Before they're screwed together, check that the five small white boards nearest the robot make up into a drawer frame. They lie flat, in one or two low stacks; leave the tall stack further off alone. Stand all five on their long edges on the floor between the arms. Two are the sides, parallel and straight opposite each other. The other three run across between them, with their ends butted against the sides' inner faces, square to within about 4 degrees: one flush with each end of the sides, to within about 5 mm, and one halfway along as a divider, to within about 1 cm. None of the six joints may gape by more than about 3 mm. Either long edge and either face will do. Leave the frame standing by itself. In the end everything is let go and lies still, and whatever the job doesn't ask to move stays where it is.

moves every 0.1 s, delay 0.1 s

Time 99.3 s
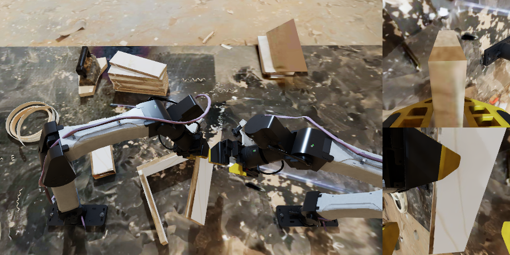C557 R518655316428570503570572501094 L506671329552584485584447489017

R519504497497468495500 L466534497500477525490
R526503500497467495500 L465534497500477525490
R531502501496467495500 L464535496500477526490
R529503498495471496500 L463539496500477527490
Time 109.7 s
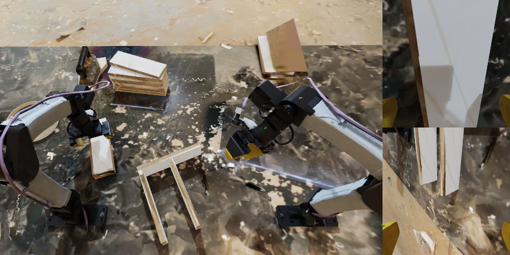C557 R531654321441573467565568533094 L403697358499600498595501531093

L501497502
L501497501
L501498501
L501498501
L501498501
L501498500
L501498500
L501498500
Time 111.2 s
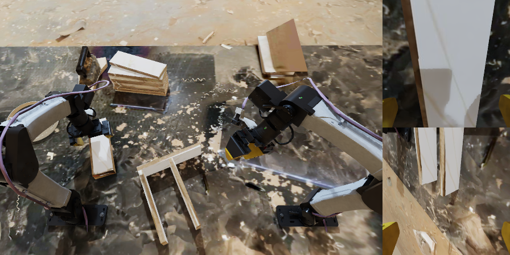C557 R531654321441573467565568533094 L403697359500600500595500531093

L502516501
L502517503
L502519503
L501520502
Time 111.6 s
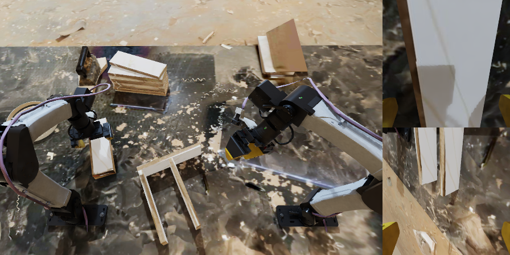C557 R531654321441573467565568533094 L403700359500600501595500531093

L501521501
L501520502
L502517502
L502515502
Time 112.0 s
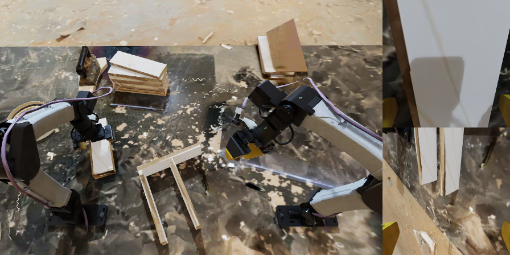C557 R531654321441573467565568533094 L402704359500600500595500531093

L502511501
L501509500
L501508499
L501508498
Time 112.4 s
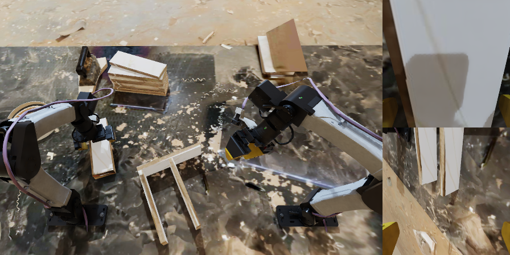C557 R531654321441573467565568533094 L403706359500600502595500531093

L501508498497501500500
L501507498497500500500
L501506498
L501503499
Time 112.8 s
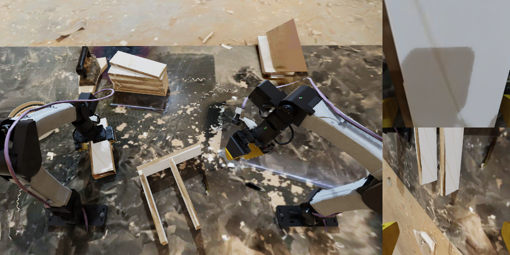C557 R531654321441573467565568533094 L403707359500600500595500531093

L500501500500500500472
L500501500500500500472
L500501500499500500485
L500501499499500500488
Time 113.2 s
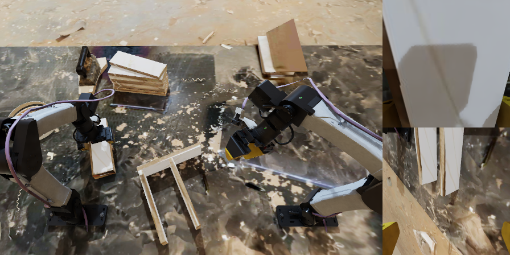C557 R531654321441573467565568533094 L403707359500600500595500531079

L499501499499500500488
L500500500500500500488
R498500501500500500460 L500493500
R496500502500500500460 L500485500
R491500504500500500464 L507473496
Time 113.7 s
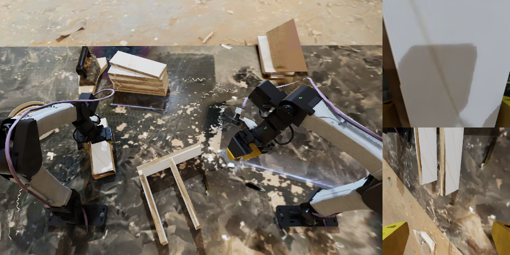C557 R531654321441573467565568533055 L403707359500600500595500531079

R486500507500500500485 L514461492501500498490
R482502510500500500492 L525457488504499495490
R479504510 L533457485506498493490
R478504509 L537462482506497492490
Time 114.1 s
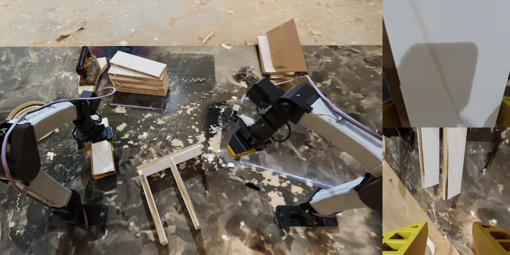C557 R528653324440573468565568534040 L407701356502600499596499529079

R477503510 L538467480504496491490
R475503511 L538471478504495491490
R474504511 L537472477504494491490
R481505508 L526478483503495493490
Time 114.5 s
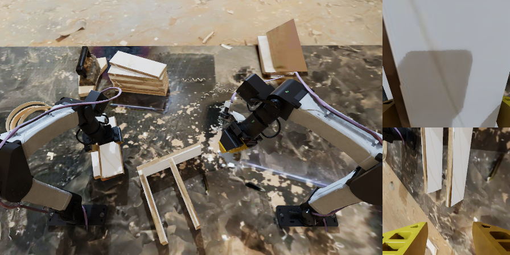C557 R522653327440573468564568534040 L419693351509600503595491529079

R481505508 L526479483503494492490
R480505508 L529479483504494491490
R475504510 L536476480505495490490
R480506507 L528478485505496490490
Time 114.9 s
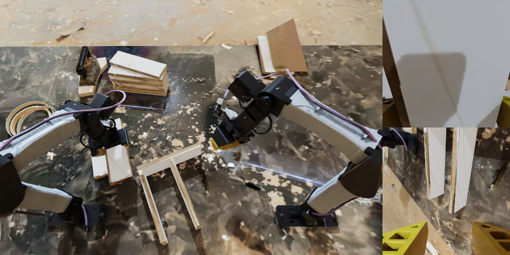C557 R515653330440573468564569534040 L430688344515599506594484531079

R480506508 L528479487505495490490
R479506508 L530479487505494489490
R475505510 L538476485506495487490
R480507507 L530478491506495488490
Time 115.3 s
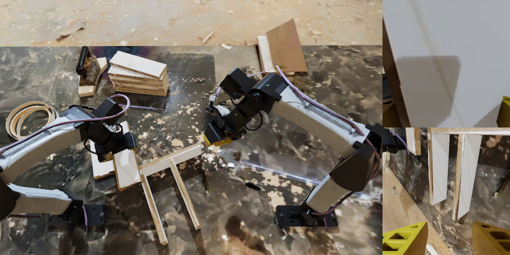C557 R511653332439573468564569534040 L437685339520598507592478532079

R481507506 L531477493507494487490
R479506507 L535477492508494486490
R475506509 L543474489509494484490
R480508506 L533477495508495486490
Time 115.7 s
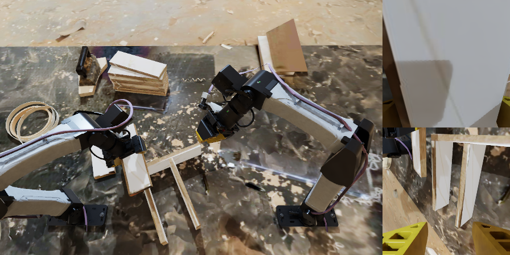C557 R504652335439573468564569535040 L449682333529595510589469532079

R482509505498500497500 L534476498508493484490
R480508506498500497500 L537475498509492483490
R476507508498500498500 L545471494511493481490
R482510505498500497500 L536472497510494483490
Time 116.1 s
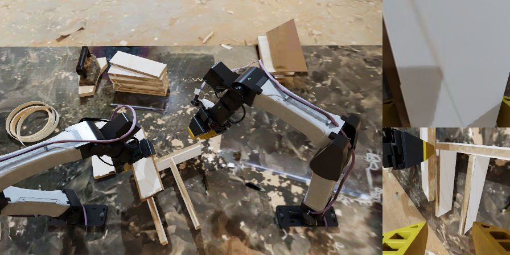C557 R500652338439572469563569535040 L456680330535592514586462534079

R485512503497501496500 L537470500510493482490
R484510503497501496500 L539469500510492481490
R481509504497500497500 L545467497511493479490
R484511502497500497500 L538470499509494481490
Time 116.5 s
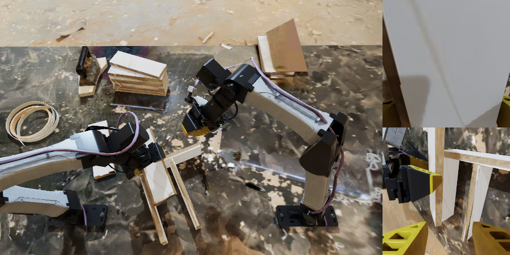C557 R494652341438572469563569535040 L468677324545587520580451534079

R488513500497500496500 L536471502509493482490
R491512499497500496500 L533473504508493483490
R490510500497500497500 L534473502508494483490
R490510500497500497500 L532472501508495483490
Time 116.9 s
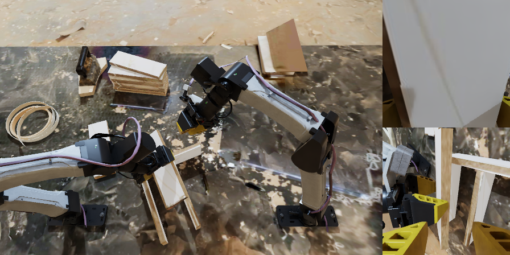C557 R492652342438572469563569535040 L474675322551583525575444534079

R491512499497500496500 L529471504507495484490
R492512498497500496500 L526472504507496485490
R494512497497500496500 L521473506506496487490
R495512497497500496500 L520472506506497487490
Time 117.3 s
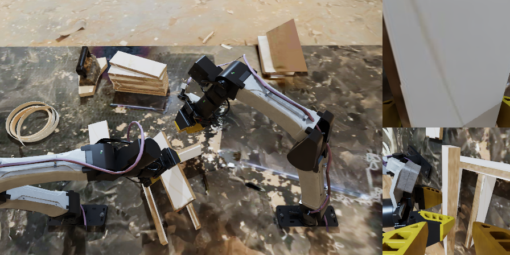C557 R490652342438572469564569535040 L479674321554580528572439534079

R494512497498500497500 L520471505506497486490
R493512498498500497500 L522470504506497486490
R493512498498500497500 L523469503506497486490
R492512499498500497500 L522470504506497486490
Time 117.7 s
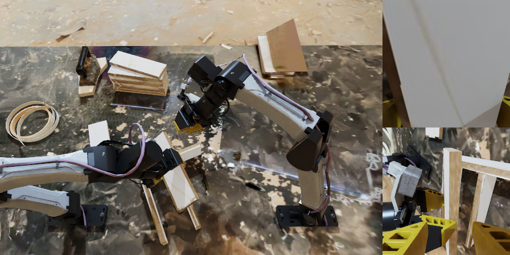C557 R490652342439573469564569534040 L482674320555578529570437534079

R493512499498500497500 L519469506506497486490
R494512498498500497500 L517468507505498486490
R495512497497499497500 L516469507505498487490
R495512497497499497500 L515470506505498488490
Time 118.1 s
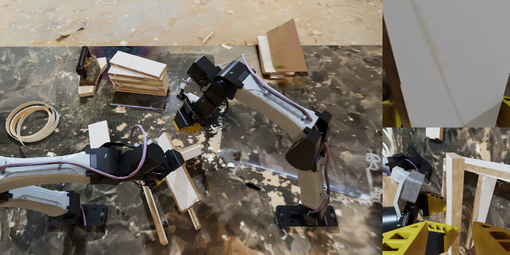C557 R489652343439573469564569534040 L483674320556577530569436534079

R495511498498500497500 L514470506505498488490
R498507498 L513471505504499489490
L511474504503499490490
L507480502502500492490
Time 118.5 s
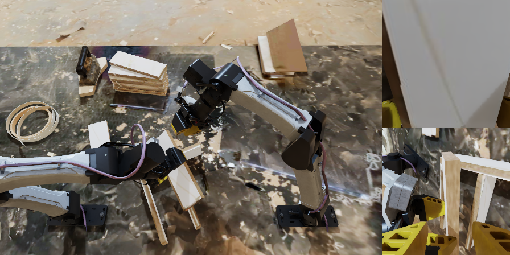C557 R488655342441574467566568533040 L485670321559573533566432533079

L503487501502500495490
L501495500
hold
L500503499
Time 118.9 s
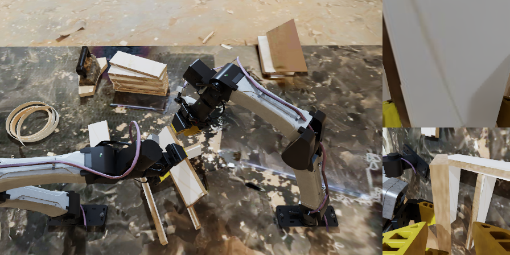C557 R488655342441574467566568533040 L487666322564569535561427531079

L500503499
L500503499
R500497500 L499503500
R500497500 L499503500
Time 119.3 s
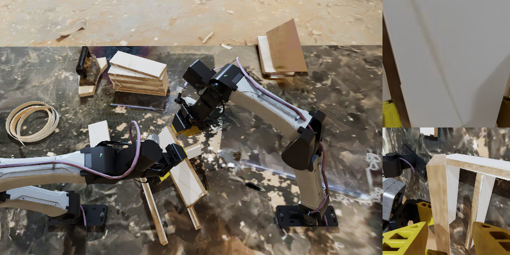C557 R488656342441574467566567533040 L487666322564569535561427531079

R500497501 L499503500
R500497501 L499503500
R500497500 L499503500
R500497500 L499503500
R500497500 L500502500
R500497500 L500502500
R500498500 L499502500
R500497500 L499502500
R500498500 L500502500
R498498499 L500502500
R496499497 L500502500
R492502494 L500502500
R488504490 L499502500
R484511488
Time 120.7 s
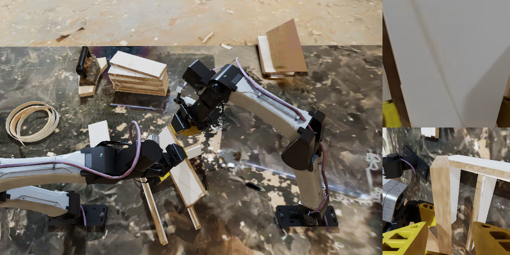C557 R487656341441574468566567533040 L487666322564569535561427531079

R483516489
R485516492
R486515495
R489511497
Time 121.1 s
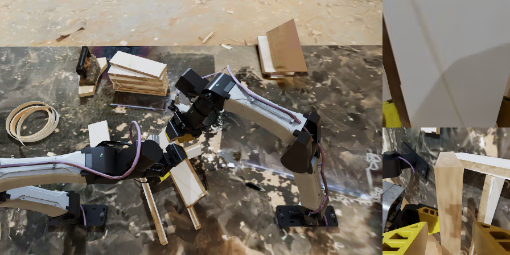C557 R482660337441574467566567533040 L487666322564569535561427531079

R491509498
R494506499
R496505499
R498506499
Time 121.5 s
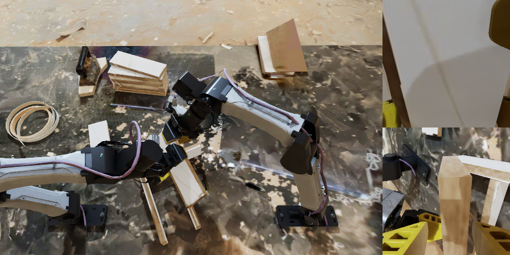C557 R480661337440573468565568533040 L487666322564569535561427531079

R499506498
R499506498
R499506498
R499505498499499499460
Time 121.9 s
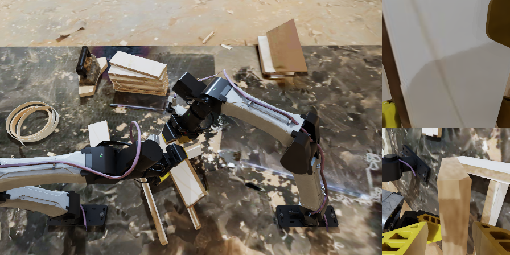C557 R480662337440574468566568533040 L487666321564569535561427531079

R499504499499499499460
R499503499499499500482
R498502498498500500484
R498502498498500500484
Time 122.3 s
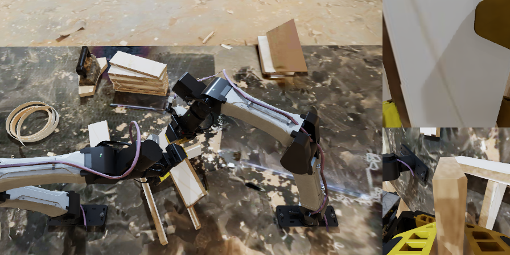C557 R481662337441574469566567534017 L487666321564569535561427531079

R498502498498500500484
R498502498 L500502500500500501516
R498502499 L500502500500500501516
R498502499 L500502500500500501512
R499502500 L499502500
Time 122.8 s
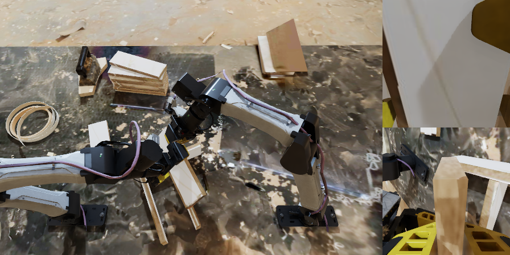C557 R480662337441574468566567534016 L487666321564568535561427531093

L499502500
L499502500
L494496497
L488491494
L475484493499500502500
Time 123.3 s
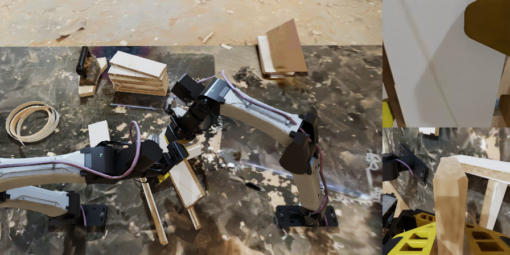C557 R480663337441574468566567534016 L486666321563569534562428531093

L464476492499500502500
L470479494
R501500499500500500490 L468493502497501505500
R503502498501500499490 L465510509496502510500
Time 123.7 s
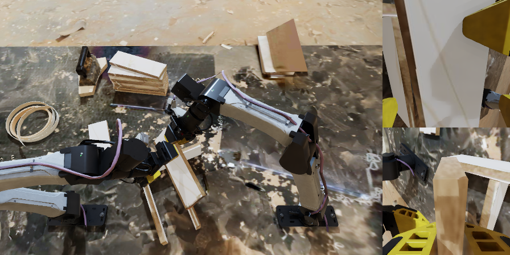C557 R480663337441574467566567533016 L479660319564569534561427531093

R505503498501500498490 L462518513495502512500
R509506497503500495490 L459521511495504513500
R513506496504501494490 L459526509494505513500
R517508495506501492490 L458530510493506514500
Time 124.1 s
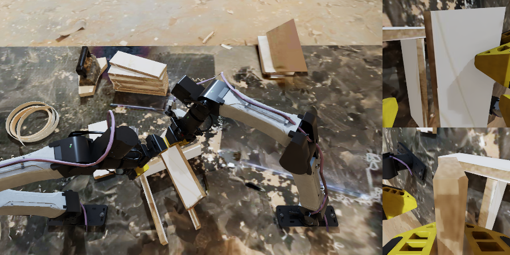C557 R481665336443575467567566533016 L469662326558575533567434534093

R515504495506501493490 L468524504494506511500
R517498494508500493490 L469523503494507511500
R520495493510500493490 L468523504494507511500
R525499491510500490490 L461526509493506512500
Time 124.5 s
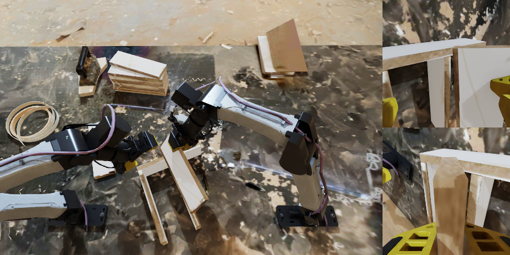C557 R484672335450580468574559533016 L458669332550582528574443535093

R522496492509500492490 L469522504494505510500
R522497493510500491490 L470524502494507511500
R525499494510501490490 L469526503493507511500
R528502492511501488490 L462530508492506513500
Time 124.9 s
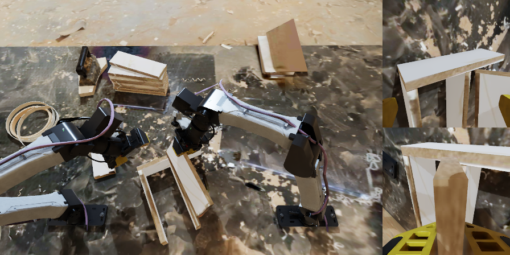C557 R488675333456585471578552535016 L450673336544586525579450536093

R524498494509501491490 L470524503493505511500
R524498495510501491490 L472523501493507510500
R525500496510501490490 L470523503492507510500
R528503494511501488490 L462527508492506512500
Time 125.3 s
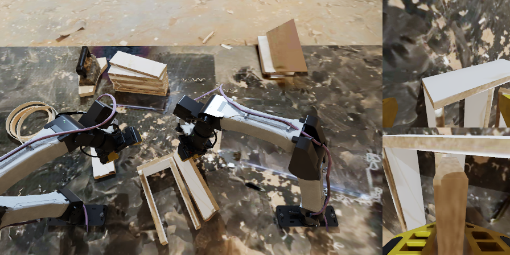C557 R494679330465591476582542538016 L440680342535592520584460536093

R523499496509501490490 L470522503492505510500
R524500498509501490490 L472520502493506509500
R525501501510502489490 L470520504493506510500
R528506500511502487490 L463524509492505511500
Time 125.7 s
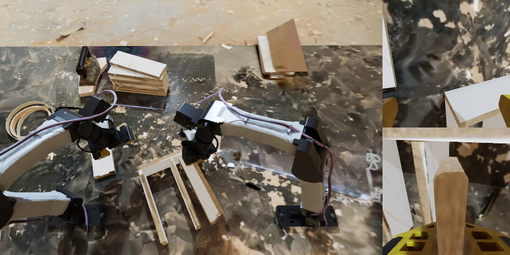C557 R498683329473594480586533539016 L430686347526595515589470535093

R524501500510501490490 L472518505494504509500
R522502503510501490490 L472516506495505509500
R522503507510501490490 L470515509495505510500
R524506509511501488490 L464519513494504511500
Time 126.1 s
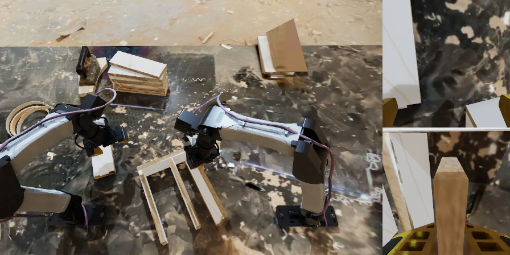C557 R501688328481597484589523540016 L421693350519598508592479534093

R522504508510500489490 L471514510495503510500
R520506508509500489490 L475510509497504509500
R520508509508500489490 L477508510498504508500
R520510509508500488490 L477509511497503507500
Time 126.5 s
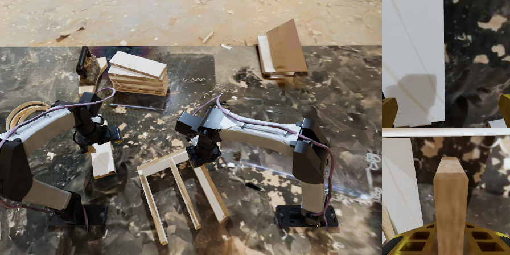C557 R504689330486598489590517540016 L414697353511599504594488533093

R520512508507500488490 L478509509497502507500
R519512508506500488490 L482507506497502506500
R518512507506500488490 L485504504498502505500
R517508505505500490490 L489502502498501504500
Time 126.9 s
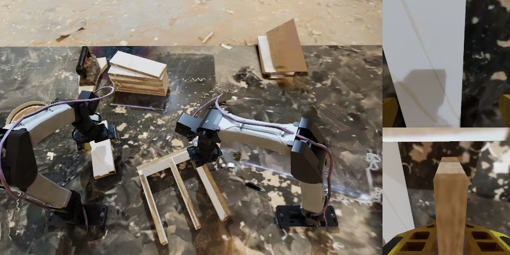C557 R505692332490599492591512540016 L408701357506600502595494531093

R517507505505500490490 L490502501498500504500
R516506505505500491490 L491502501497500503500
R516507505505500491490 L490503502497500503500
R517508505505499490490 L489503502497500504500
